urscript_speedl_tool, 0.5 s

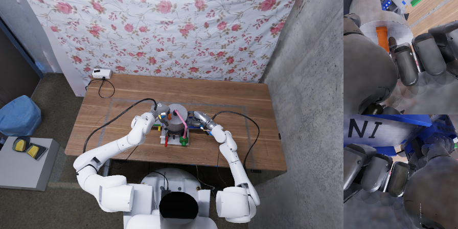R 120 1139 638, -69 72 5, -7 1 -100, 10, tips -53 -154 226, -53 -171 227, -21 -142 134, -1 -145 130, 17 -145 120. L -7 1041 582, 0 100 0, 7 0 100, 58, tips -84 134 217, -83 205 217, -35 150 115, -15 151 116, 7 157 113. Camera 1264, 2 86 51, 100 -2 0

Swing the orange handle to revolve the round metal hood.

speedl(in_tool([-0.013, 0.000, 0.018, 0.00, 0.00, 0.00]), a=5) # right
rq_move(255) # right
set_thumb([0.000, 0.000, 0.000]) # right
set_index([0.000, 0.000, 0.000]) # right
set_middle([0.000, 0.000, 0.000]) # right
set_ring([0.000, 0.000, 0.000]) # right
set_little([0.000, 0.000, 0.000]) # right
speedl(in_tool([0.000, 0.000, 0.000, 0.00, 0.00, 0.00]), a=5) # left
rq_move(94) # left
set_thumb([0.000, 0.000, 0.000]) # left
set_index([0.000, 0.000, 0.000]) # left
set_middle([0.000, 0.000, 0.000]) # left
set_ring([0.000, 0.000, 0.000]) # left
set_little([0.000, 0.000, 0.000]) # left
